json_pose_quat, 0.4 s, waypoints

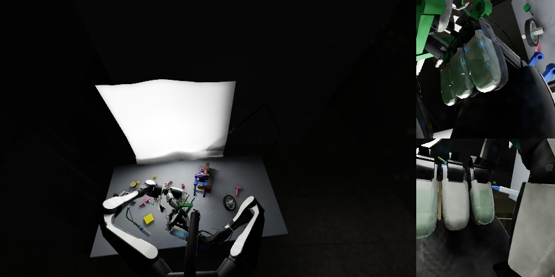R 226 115 227, 66 45 -60, 13 -86 -49, 25, tips 44 95 64, 48 49 73, 19 76 -1, 32 72 -13, 47 73 -29. L 245 103 250, -65 -45 61, 13 -86 -49, 9, tips 16 -88 63, 20 -55 69, 9 -76 -4, 27 -74 -14, 44 -77 -30. Camera -43 -41 1200, 63 -2 -78, -2 -100 1
{"right": {"position": [0.226, 0.115, 0.227], "rotation": [0.263, -0.895, 0.031, -0.360], "gripper": 0.025, "thumb": [0.044, 0.095, 0.064], "index": [0.048, 0.049, 0.073], "middle": [0.019, 0.076, -0.001], "ring": [0.032, 0.072, -0.013], "little": [0.047, 0.073, -0.029]}, "left": {"position": [0.245, 0.103, 0.250], "rotation": [0.030, -0.357, -0.264, 0.896], "gripper": 0.009, "thumb": [0.016, -0.088, 0.063], "index": [0.020, -0.055, 0.069], "middle": [0.009, -0.076, -0.004], "ring": [0.027, -0.074, -0.014], "little": [0.044, -0.077, -0.030]}}

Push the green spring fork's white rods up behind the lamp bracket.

{"right": {"position": [0.229, 0.117, 0.224], "rotation": [0.265, -0.892, 0.033, -0.366], "gripper": 0.000, "thumb": [0.044, 0.087, 0.062], "index": [0.047, 0.056, 0.070]}, "left": {"rotation": [0.029, -0.357, -0.265, 0.895], "gripper": 0.000}}
